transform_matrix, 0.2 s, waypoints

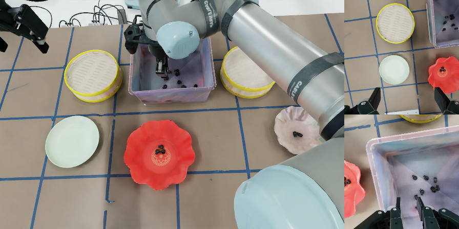R 624 24 175, 0 0 -100, 99 -12 0, 32. L 517 304 428, 0 0 -100, -12 -99 0, 89. Camera 187 -18 791, 41 3 -91, -3 -100 -5
right matrix: 0.117 0.993 -0.001 0.624 0.993 -0.117 0.002 0.024 0.002 -0.002 -1.000 0.175; gripper: 0.032
left matrix: 0.993 -0.121 -0.005 0.517 -0.121 -0.993 0.000 0.304 -0.005 0.000 -1.000 0.428; gripper: 0.089

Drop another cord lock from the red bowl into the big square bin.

right matrix: 0.193 0.981 -0.001 0.565 0.981 -0.193 0.002 0.029 0.002 -0.002 -1.000 0.220
left matrix: 0.993 -0.119 -0.003 0.517 -0.119 -0.993 0.000 0.304 -0.003 0.000 -1.000 0.428
